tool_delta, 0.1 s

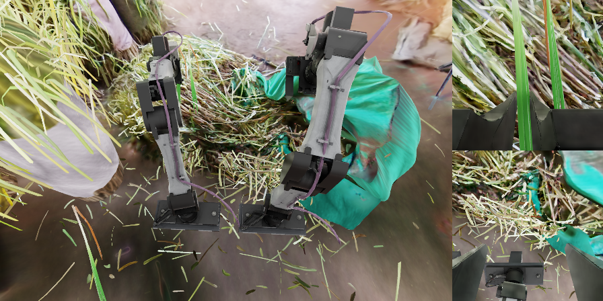R 225 525 463, 2 88 47, 100 0 -4, 87. L -205 748 743, 5 75 67, 100 -9 3, 14. Camera 959, 0 88 48, 100 0 0

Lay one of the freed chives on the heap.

R500500500500500500500 L499493546513498498498
